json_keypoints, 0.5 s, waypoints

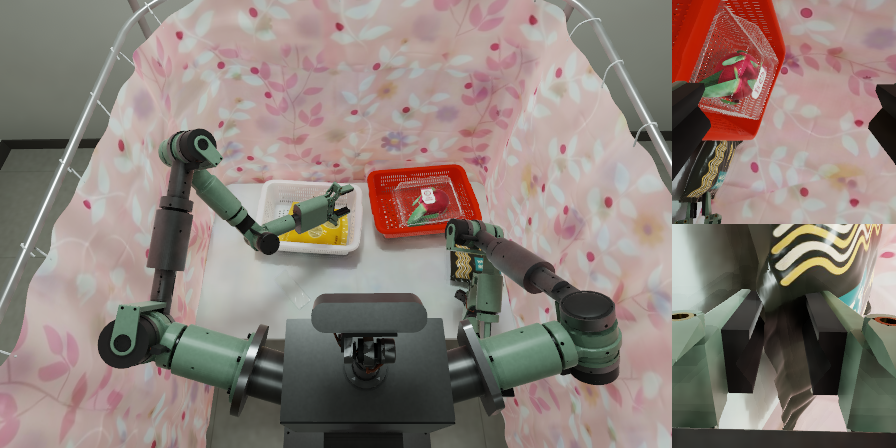R 331 -387 35, 81 -29 -51, 48 -18 86, 19. L 524 17 234, 55 -78 -29, 33 -11 94, 73. Camera -183 29 1303, 50 2 -87, 0 -100 -3
{"right": {"points": [234.0, -352.1, 96.0, 321.5, -384.0, 18.0, 340.0, -390.8, 51.1]}, "left": {"points": [458.5, 110.8, 268.5, 539.8, 11.4, 277.7, 509.2, 21.9, 190.4]}}

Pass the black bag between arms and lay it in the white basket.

{"right": {"points": [222.9, -340.5, 130.0, 310.6, -377.4, 55.6, 324.2, -382.3, 79.2]}, "left": {"points": [458.5, 110.8, 268.5, 540.2, 11.3, 278.7, 508.8, 22.1, 189.3]}}
